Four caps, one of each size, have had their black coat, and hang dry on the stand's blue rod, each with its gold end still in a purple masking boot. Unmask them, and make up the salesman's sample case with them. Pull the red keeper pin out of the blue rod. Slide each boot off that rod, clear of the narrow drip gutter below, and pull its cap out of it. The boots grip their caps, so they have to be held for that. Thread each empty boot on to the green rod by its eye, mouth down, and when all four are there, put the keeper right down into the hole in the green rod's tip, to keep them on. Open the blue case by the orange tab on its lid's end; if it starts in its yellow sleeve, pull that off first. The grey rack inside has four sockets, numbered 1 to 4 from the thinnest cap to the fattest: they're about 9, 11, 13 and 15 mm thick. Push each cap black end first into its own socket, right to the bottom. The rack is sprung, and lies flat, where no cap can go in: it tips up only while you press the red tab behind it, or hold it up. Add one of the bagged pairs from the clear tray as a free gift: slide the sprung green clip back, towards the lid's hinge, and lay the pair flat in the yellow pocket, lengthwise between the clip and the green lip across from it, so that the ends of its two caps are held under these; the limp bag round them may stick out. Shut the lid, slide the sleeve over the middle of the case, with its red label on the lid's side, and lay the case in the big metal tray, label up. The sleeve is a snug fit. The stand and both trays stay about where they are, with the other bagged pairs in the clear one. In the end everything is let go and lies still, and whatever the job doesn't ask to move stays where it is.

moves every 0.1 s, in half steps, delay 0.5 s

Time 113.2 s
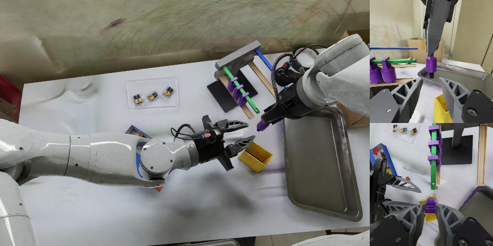C570 R550667318474596504583521551019e570546264 L542677313591520536537496407029e414624283

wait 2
L512504505
L522506509
L527506512
L525506511
L525506511
L526506509
L518504505500500500471
L508504500500500500471
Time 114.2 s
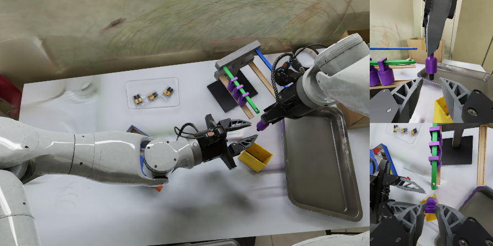C570 R550667317473596504583521551019e570546263 L545678314591521536537496407029e416624284

L502502500500500500484
L500502500500500500491
L500502500500500500491
L500502500500500500491
hold
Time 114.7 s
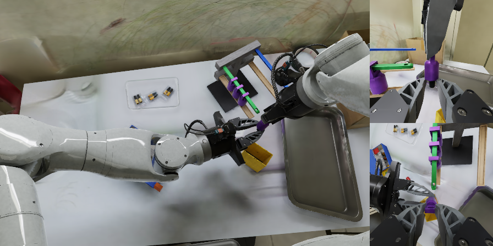C570 R550667317473596504583521551019e570546263 L550678317591520536537496407013e421626285

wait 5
L498512500
L496526498
L494536496
L492538496
L473518486
L451500477
R500506500502500496490 L437494479498502504491
R500510502504500492490 L435496482497506510491
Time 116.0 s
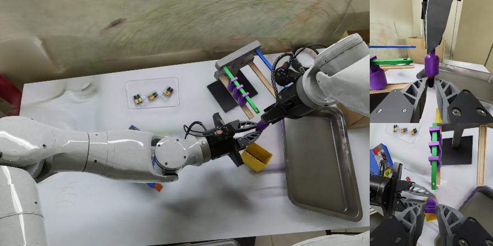C570 R550667318474596504583521551019e570546263 L549682316591520536538497407010e421627285

R498518504511500483490 L432502490497508518491
R498526504515500475490 L430506496497510522491
R492524502511498479490 L430506498497510522491
R490518505507498484490 L430508500497510522491
R489510513502498492490 L430508498495510522491
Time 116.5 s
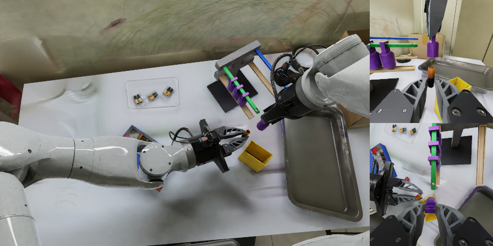C570 R550668318475597505584519551019e569546263 L539685313591523535537496407010e414626282

R489504515 L430508500495510524491
R495500514 L458502500499504514491
R498500506 L488496501
R500502502 L502498496
hold
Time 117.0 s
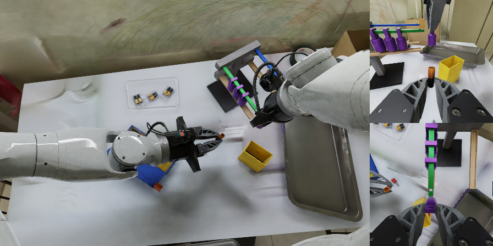C570 R549672320491598515585500552019e562544265 L521688311588541526529499404009e403614277

hold
hold
hold
hold
hold
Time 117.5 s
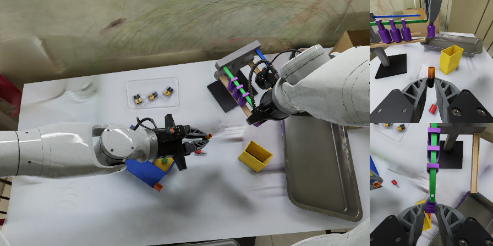C570 R547672321491599514585500553019e560545267 L514689312584548523526500403009e399609275

hold
R500500504 L474504499498504508491
R498500508 L452508497495508516491
R498500508 L454508503497506516491
R498500506 L464506502499504512491
R496500504 L466506500497504510491
R496500504 L468506500497504510491
R496500504 L476504503500502508491
R498500504 L480504503500502506491
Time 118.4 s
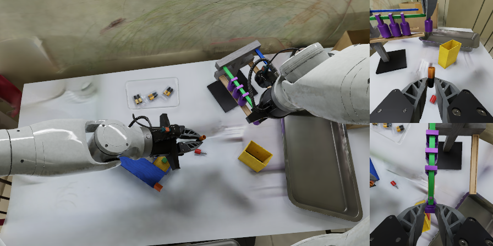C570 R547672323491599515585500552019e560545267 L509690311582554519523500403009e398606273

R498500502 L482504499500502506491
R498500504 L484506501
R496500506 L484504501498502504491
R494500508 L484504499498502506491
R496500508 L484504505
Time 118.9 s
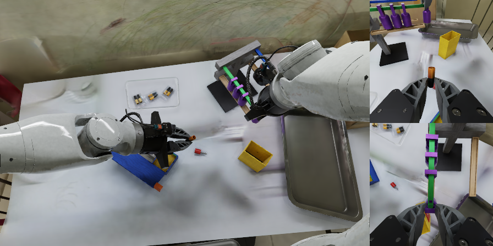C570 R547672324491599515585500552019e560545268 L503691311578560515519500402009e396602272

L492502502
L496502498
hold
hold
hold
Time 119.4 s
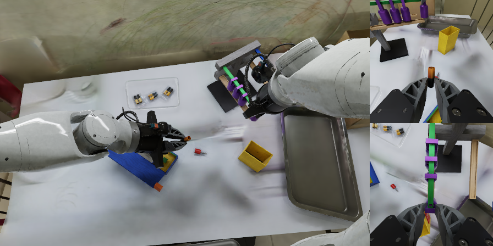C570 R546672325491599515585500552019e559546269 L499691311576564514518500402009e395600271

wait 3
R493500510
R487500519
R481502525
R481502523
R489502513500500500514
R496500506500500500512
R500500500500500500510
hold
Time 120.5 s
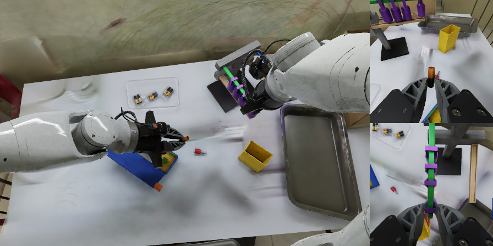C570 R544672328491599514585500552019e558547271 L498692311576564514518500402009e395600270

hold
hold
R498490498
R498480498
R492460496502494500500
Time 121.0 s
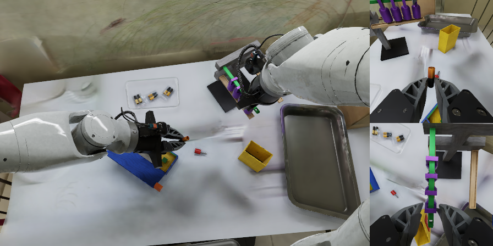C570 R542672331491599514585500552030e557547272 L498692311576564514518500402009e395600270

R488448495504488502500
R476462493508466502500
R469484488512448505500
R461496480512442507500
R461496480510442507500
R461496482510442505500
R461496484512442505500
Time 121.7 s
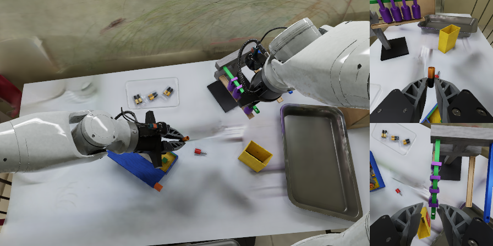C570 R540665330490598516581499559030e558545267 L498692311576564514518500402009e395600270

R461500482514442505500
R463504480514442505500
R461512476516444505500
R461516476518444503500
R461526472518444503500
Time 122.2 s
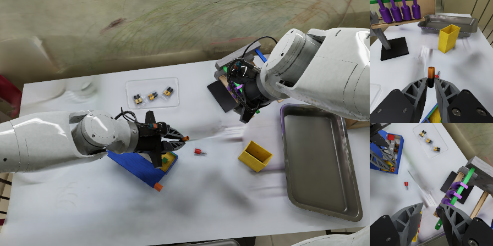C570 R532663326478596517540493591030e563544264 L498692311576564514518500402009e395600270

R459530472520444503500
R460536468520446503500
R460536466522446503500
R462536466522446501500
R462538466520446501500
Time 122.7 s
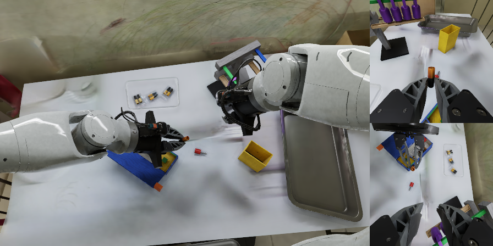C570 R522665322466592517489478597030e564545265 L498692311576564514518500402009e395600270

R462538470516454501500
R463538472512464501500
R467540480506480500500
R469542484500492500500
R480526491
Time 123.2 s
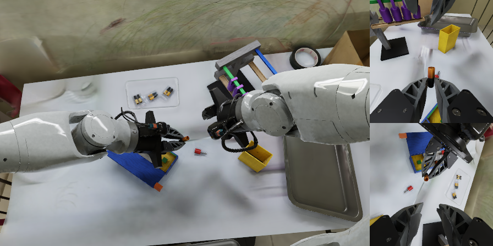C570 R513673317456588518446458573030e562548271 L498692311576564514518500402009e395600270

R492510496
hold
hold
hold
hold
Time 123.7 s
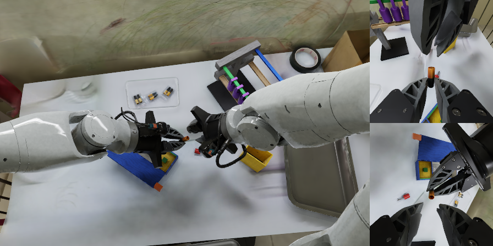C570 R504682312452586515432453556030e558553279 L498692311576564514518500402009e395600270

R494506500
R488512497
R484518495
R484518495
R484518495
R484518493
R490512495500500500470
R498504496500500500470
